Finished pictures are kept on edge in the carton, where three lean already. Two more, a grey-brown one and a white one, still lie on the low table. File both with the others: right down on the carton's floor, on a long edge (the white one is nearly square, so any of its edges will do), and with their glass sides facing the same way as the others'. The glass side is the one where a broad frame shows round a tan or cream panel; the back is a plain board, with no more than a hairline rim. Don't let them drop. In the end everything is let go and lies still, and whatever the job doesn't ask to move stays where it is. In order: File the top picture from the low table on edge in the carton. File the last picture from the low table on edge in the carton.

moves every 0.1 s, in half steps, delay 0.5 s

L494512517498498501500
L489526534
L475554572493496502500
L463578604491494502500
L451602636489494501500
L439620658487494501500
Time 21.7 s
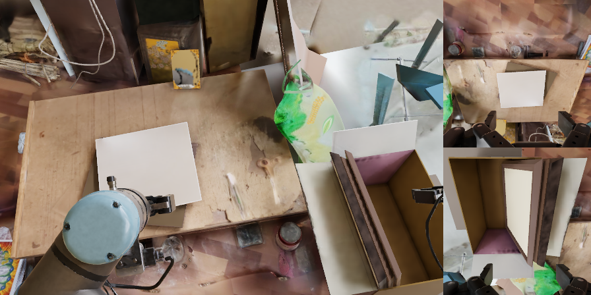C558 R621708351488588545402496482088 L457670324489588546402497481087

L431630670487494501500
L427638677488496499500
L424642681488496497500
L424644683488496497500
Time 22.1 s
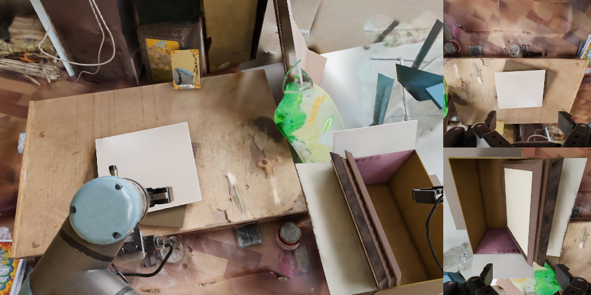C558 R621708351488588545402496482088 L454675332488589544402496480087

L422644682490498498500
L422642682491498496500
L422642682493498496500
L422642682493498496500
